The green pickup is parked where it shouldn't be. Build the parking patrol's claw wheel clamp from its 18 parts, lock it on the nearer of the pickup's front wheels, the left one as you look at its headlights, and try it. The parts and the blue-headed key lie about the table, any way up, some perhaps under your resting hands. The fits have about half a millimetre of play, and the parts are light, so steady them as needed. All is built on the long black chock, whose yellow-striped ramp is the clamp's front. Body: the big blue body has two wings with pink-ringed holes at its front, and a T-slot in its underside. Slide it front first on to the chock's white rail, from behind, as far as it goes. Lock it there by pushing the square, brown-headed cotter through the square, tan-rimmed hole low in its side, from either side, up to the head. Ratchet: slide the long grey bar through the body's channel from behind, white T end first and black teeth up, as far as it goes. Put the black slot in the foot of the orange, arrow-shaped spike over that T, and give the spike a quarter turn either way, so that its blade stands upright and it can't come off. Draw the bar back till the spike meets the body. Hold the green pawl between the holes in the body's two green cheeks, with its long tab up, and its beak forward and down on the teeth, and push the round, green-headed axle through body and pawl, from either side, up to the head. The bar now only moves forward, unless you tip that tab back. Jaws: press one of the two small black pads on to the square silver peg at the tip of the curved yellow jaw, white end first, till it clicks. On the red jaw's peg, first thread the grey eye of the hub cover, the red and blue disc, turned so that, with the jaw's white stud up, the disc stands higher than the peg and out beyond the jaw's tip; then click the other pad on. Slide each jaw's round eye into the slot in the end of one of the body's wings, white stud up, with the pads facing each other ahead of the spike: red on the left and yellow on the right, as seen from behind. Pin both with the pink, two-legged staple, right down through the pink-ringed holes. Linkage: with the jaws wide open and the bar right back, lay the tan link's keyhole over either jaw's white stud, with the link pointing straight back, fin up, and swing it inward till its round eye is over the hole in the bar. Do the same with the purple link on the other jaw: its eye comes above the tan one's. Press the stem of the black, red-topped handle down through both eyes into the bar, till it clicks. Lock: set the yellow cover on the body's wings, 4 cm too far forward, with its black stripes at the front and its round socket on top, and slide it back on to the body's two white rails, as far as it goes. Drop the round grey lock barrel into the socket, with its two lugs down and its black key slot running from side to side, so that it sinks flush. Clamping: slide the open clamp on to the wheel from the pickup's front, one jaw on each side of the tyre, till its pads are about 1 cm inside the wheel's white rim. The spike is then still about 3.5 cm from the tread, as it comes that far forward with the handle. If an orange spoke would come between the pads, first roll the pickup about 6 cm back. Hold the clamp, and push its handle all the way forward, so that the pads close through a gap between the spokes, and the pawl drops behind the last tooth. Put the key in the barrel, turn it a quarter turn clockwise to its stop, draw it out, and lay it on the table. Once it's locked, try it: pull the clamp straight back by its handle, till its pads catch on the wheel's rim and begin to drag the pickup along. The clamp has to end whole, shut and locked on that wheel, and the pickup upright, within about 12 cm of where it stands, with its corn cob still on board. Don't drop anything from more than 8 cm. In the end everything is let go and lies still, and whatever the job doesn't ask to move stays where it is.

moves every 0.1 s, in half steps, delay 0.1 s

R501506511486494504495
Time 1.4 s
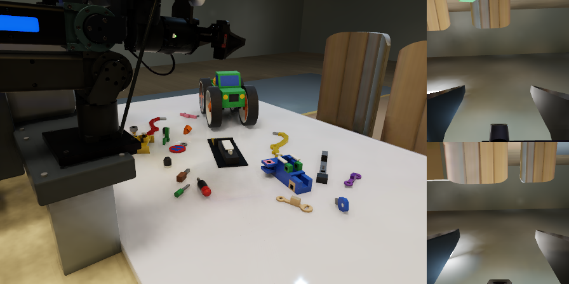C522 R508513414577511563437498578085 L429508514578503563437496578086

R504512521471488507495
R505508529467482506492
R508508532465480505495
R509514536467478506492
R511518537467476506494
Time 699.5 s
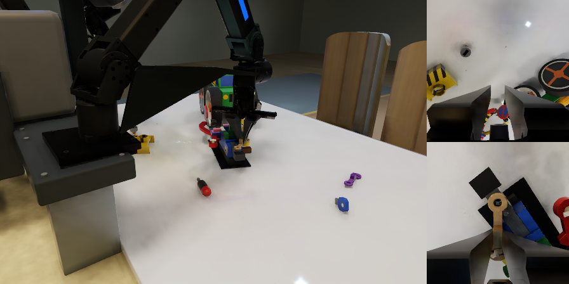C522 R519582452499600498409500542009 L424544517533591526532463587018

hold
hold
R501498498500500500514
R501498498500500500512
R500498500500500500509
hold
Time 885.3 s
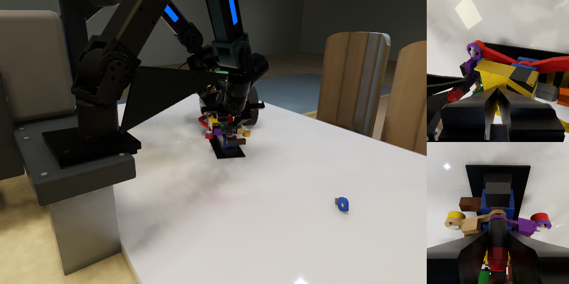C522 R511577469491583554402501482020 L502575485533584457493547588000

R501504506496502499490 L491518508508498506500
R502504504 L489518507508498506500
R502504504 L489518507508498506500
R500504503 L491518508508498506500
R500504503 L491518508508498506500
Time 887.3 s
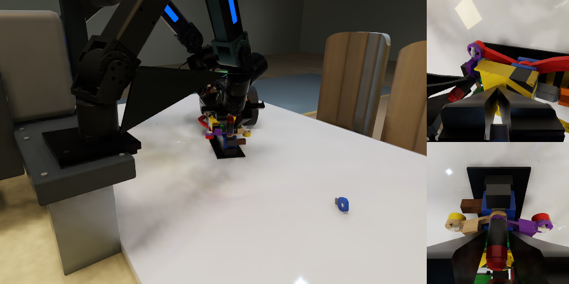C522 R512578469492585552401501483025 L502575485533584457493547588000

L491518508508498506500
L491518508508498506500
L491518508508498506500
L491518508508498506500
L491518508508498506500
L491518508508498506500
L491518508508498506500
L491518508508498506500
L491518508508498506500
L491518508508498506500
L491518508508498506500
L489518507508498506500
L491518508508498506500
L491518508508498506500
L489518507508498506500
R500476490 L491518508508498506500
R502454478502498501500 L491518508508498506500
R506422477500502503500 L491518508508498506500
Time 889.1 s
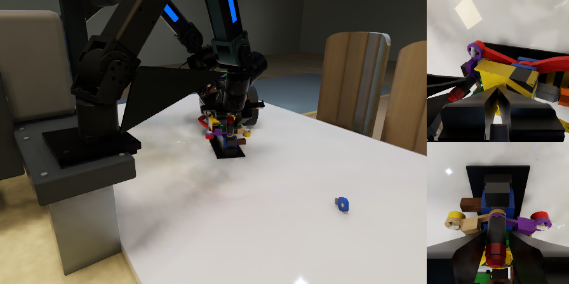C522 R512576469492585553401501483025 L502575485533584457493547588000

R509408479499506504500 L491518508508498506500
R518434478492518509500 L491518508508498506500
R527466476490530515500 L489518507508498506500
R532492470488538518500 L489518507508498506500
R538496472486540517500 L491518508508498506500
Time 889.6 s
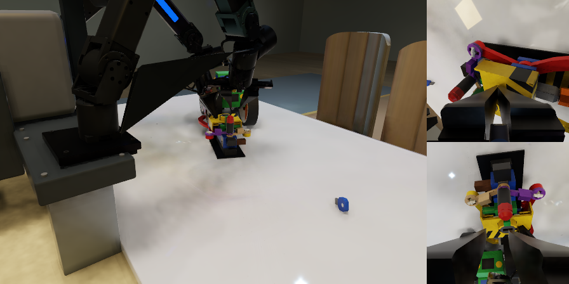C522 R516561465493585552400494496025 L502575485533584457493547588000

R541496474487540516500 L491518508508498506500
R539502475487540516500 L491518508508498506500
R537506471487542516500 L491518508508498506500
R538506472487542516500 L489518507508498506500
R537506471489542514500 L489518507508498506500
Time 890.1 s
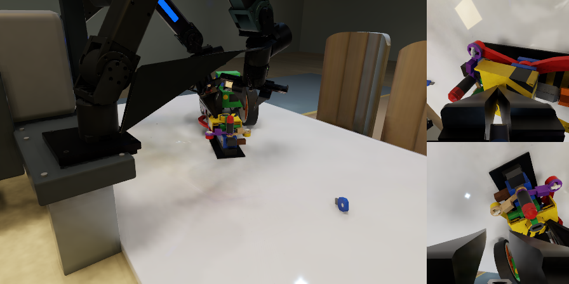C522 R525560460497588547405483528025 L502575485533584457493547588000

R536506468489542514500 L491518508508498506500
R536506468489542514500 L491518508508498506500
R536504468489542514500 L491518508508498506500
R536504465489542514500 L491518508508498506500
R536504465490542512500 L491518508508498506500
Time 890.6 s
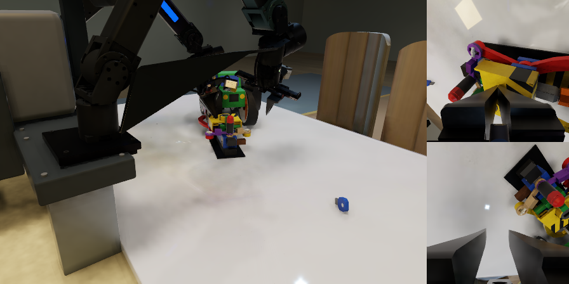C522 R533561454501591541422475557025 L502575485533584457493547588000

R535506464490542512500 L491518508508498506500
R535506464490542512500 L491518508508498506500
R533504462490542512500 L491518508508498506500
R533504462490542512500 L491518508508498506500
R531504461488542511500 L489518507508498506500
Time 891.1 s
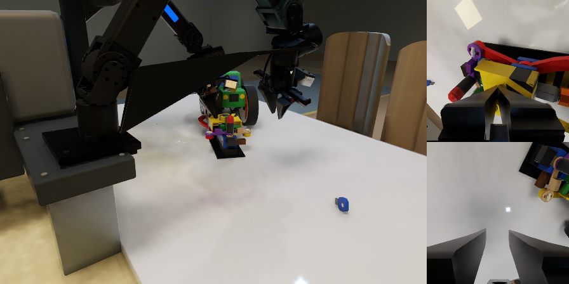C522 R541562448504593536447472580025 L502575485533584457493547588000

R530504460488542511500 L491518508508498506500
R530502457488542511500 L491518508508498506500
R530504457490542510500 L491518508508498506500
R528504456490544510500 L489518507508498506500
R528504456490544510500 L491518508508498506500
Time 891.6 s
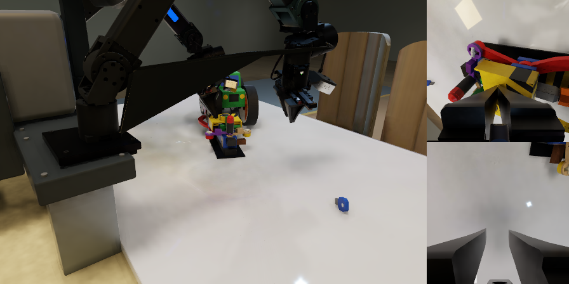C522 R548562441505595529478472594025 L502575485533584457493547588000

R528502456490544510500 L491518508508498506500
R526502455490544510500 L491518508508498506500
R525502453490542510500 L489518507508498506500
R525502450488542508500 L491518508508498506500
R522502451488544508500 L491518508508498506500
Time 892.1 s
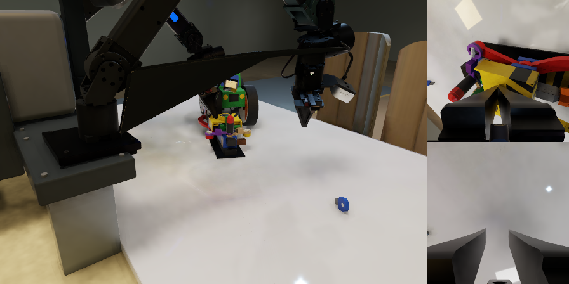C522 R554562433506597523512476596025 L502575485533584457493547588000

R522502451488544508500 L489518507508498506500
R520502450488544508500 L491518508508498506500
R519502448488544508500 L491518508508498506500
R517502447488544508500 L489518507508498506500
R519502448488544508500 L491518508508498506500
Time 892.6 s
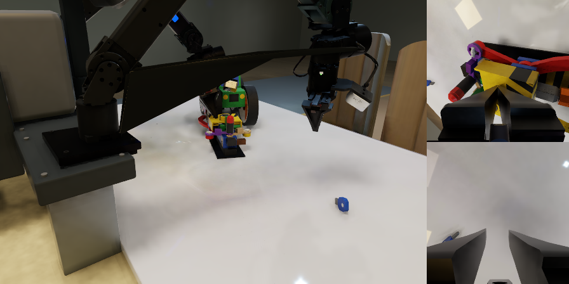C522 R559561424506598517545482587025 L502575485533584457493547588000

R517500447487544507500 L491518508508498506500
R514500444487544507500 L491518508508498506500
R514500444487544507500 L491518508508498506500
R512502443487544507500 L489518507508498506500
R511502442487544507500 L491518508508498506500
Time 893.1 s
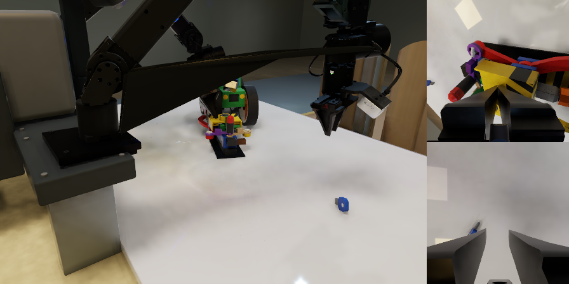C522 R564561415506599510573489568025 L502575485533584457493547588000

R508500442488544506500 L491518508508498506500
R508502442488544506500 L491518508508498506500
R510504444485544506500 L491518508508498506500
R508512442485544506500 L489518507508498506500
R505520443485544506500 L489518507508498506500
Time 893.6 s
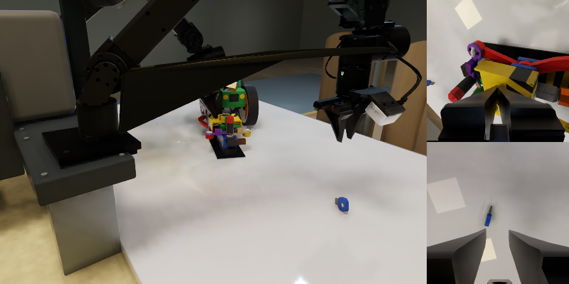C522 R568561405504600504592495540025 L502575485533584457493547588000

R505542450488536506500 L491518508508498506500
R504562457489528504500 L491518508508498506500
R501558467490520502500 L491518508508498506500
R499554476490510502500 L491518508508498506500
R498550483492504501500 L489518507508498506500
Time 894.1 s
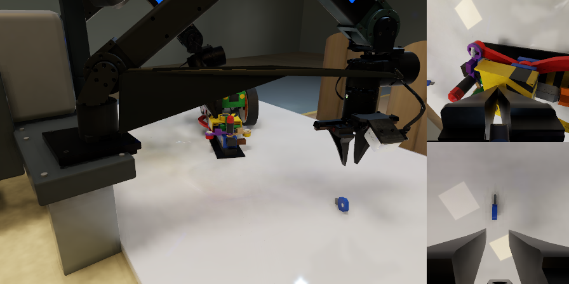C522 R569572398502600500598498518025 L502575485533584457493547588000

R495550483492502501500 L489518507508498506500
R495542483492500501500 L491518508508498506500
R495530483492500501500 L491518508508498506500
R495524483492500501500 L489518507508498506500
R495522483492500501500 L491518508508498506500
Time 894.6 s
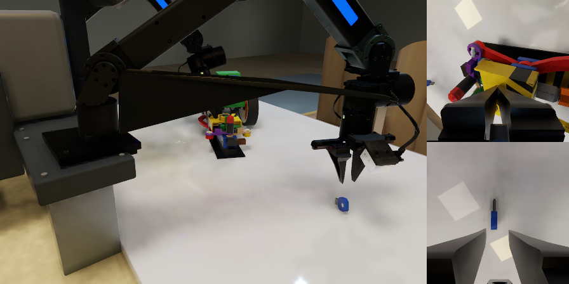C522 R569581398502600499599498517025 L502575485533584457493547588000

R495522483490500502500 L491518508508498506500
R493520484492500504500 L491518508508498506500
R495518483493500502500 L489518507508498506500
R497516485492500501500 L491518508508498506500
R496516486492500501500 L491518508508498506500
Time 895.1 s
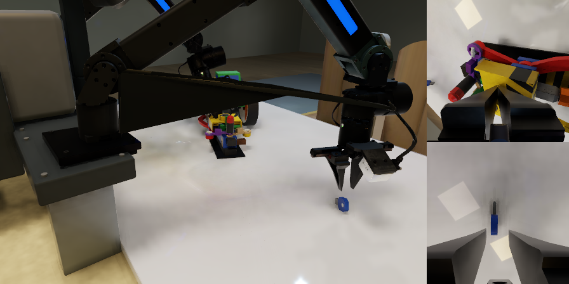C522 R569585398502600499599498517025 L502575485533584457493547588000

R494510485493500502500 L491518508508498506500
R495504483493500502500 L491518508508498506500
R493504484493500502500 L489518507508498506500
R491504485493500502500 L491518508508498506500
R493504487492500504500 L491518508508498506500
